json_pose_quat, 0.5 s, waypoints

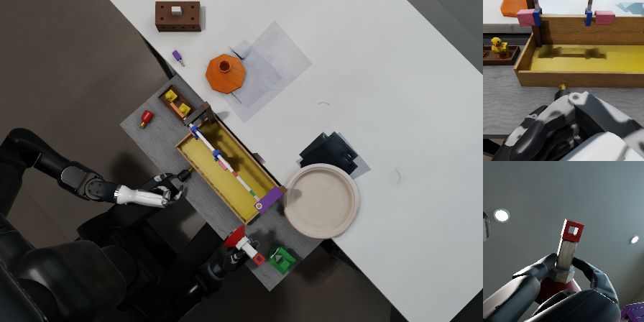R 375 -166 204, 28 12 95, 95 -15 -27, 17, tips -10 89 177, -15 128 188, -23 87 125, -40 84 125, -57 84 116. L 310 97 -23, 88 9 -47, 10 -99 0, 40, tips 21 92 170, 22 154 175, 26 104 118, 46 107 114, 62 108 107. Camera 437 -63 1102, 6 8 -100, 80 -61 0
{"right": {"position": [0.375, -0.166, 0.204], "rotation": [0.650, -0.147, 0.051, -0.744], "gripper": 0.017, "thumb": [-0.010, 0.089, 0.177], "index": [-0.015, 0.128, 0.188], "middle": [-0.023, 0.087, 0.125], "ring": [-0.040, 0.084, 0.125], "little": [-0.057, 0.084, 0.116]}, "left": {"position": [0.310, 0.097, -0.023], "rotation": [0.026, -0.857, -0.043, -0.513], "gripper": 0.040, "thumb": [0.021, 0.092, 0.170], "index": [0.022, 0.154, 0.175], "middle": [0.026, 0.104, 0.118], "ring": [0.046, 0.107, 0.114], "little": [0.062, 0.108, 0.107]}}

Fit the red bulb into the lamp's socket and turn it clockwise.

{"right": {"gripper": 0.000, "thumb": [-0.010, 0.088, 0.177]}, "left": {"position": [0.320, 0.190, 0.013], "rotation": [0.071, -0.880, -0.105, -0.458], "gripper": 0.047}}
